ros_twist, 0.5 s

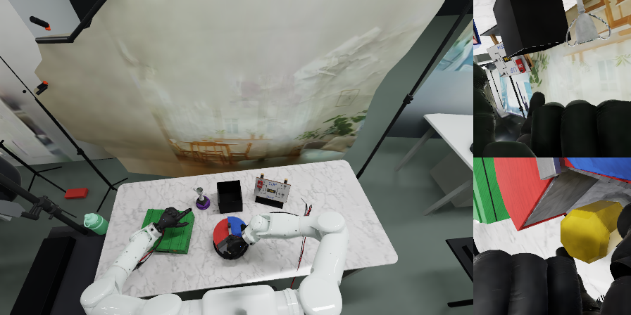R 327 26 96, 29 18 -94, 52 -85 0, 63, tips -16 -100 207, -11 -178 205, -9 -122 125, 3 -126 100, 12 -120 79. L 472 235 194, 17 -76 -62, 73 -33 60, 62, tips -41 102 222, -32 175 205, -22 124 120, -8 125 110, 5 126 101. Camera -46 -7 1296, 62 -4 -78, -10 -99 -3

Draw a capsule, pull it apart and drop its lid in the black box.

right_twist: {linear: {x: 0.001, y: 0.001, z: 0.004}, angular: {x: 0.00, y: 0.00, z: -0.01}}
right_gripper: {position: 0.030}
right_thumb: {thumb_x: 0.025, thumb_y: -0.017, thumb_z: -0.006}
right_index: {index_x: 0.017, index_y: 0.024, index_z: -0.007}
right_middle: {middle_x: 0.000, middle_y: 0.000, middle_z: 0.000}
right_ring: {ring_x: 0.000, ring_y: 0.000, ring_z: 0.000}
right_little: {little_x: 0.000, little_y: 0.000, little_z: 0.000}
left_twist: {linear: {x: 0.000, y: 0.000, z: 0.000}, angular: {x: 0.00, y: 0.00, z: 0.00}}
left_gripper: {position: 0.064}
left_thumb: {thumb_x: 0.000, thumb_y: 0.000, thumb_z: 0.000}
left_index: {index_x: 0.000, index_y: 0.000, index_z: 0.000}
left_middle: {middle_x: 0.000, middle_y: 0.000, middle_z: 0.000}
left_ring: {ring_x: 0.000, ring_y: 0.000, ring_z: 0.000}
left_little: {little_x: 0.000, little_y: 0.000, little_z: 0.000}
